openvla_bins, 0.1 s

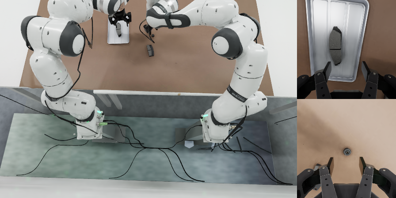R 31 -451 1188, -1 26 97, 79 -60 17, 54. L -176 -485 1188, 0 27 96, 99 -14 4, 68. Camera 1069, 1 -29 -96

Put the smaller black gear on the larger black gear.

128 126 129 128 128 126 158 128 128 128 128 128 128 199
